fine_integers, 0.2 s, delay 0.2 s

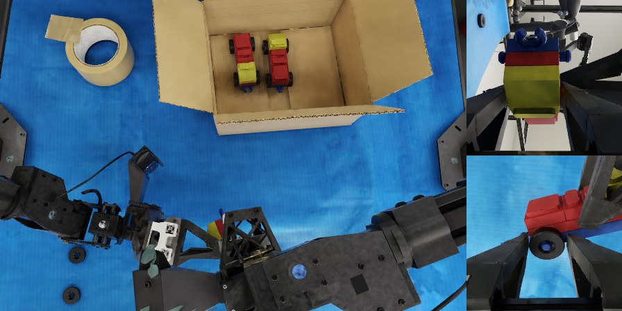R -183 -17 169, -6 4 -100, 99 16 -5, 27. L -151 17 141, -16 -99 -5, -2 -5 100, 31. Camera -135 11 681, 21 -2 -98, 1 -100 2
-18289,-1702,16883,-19893,-23430,99,2664,-15072,1721,14077,16166,-1404,-1173,3103

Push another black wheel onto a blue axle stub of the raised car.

-18318,-1681,16762,-19870,-23410,69,1874,-15091,1556,15047,15916,-1351,-1215,1515
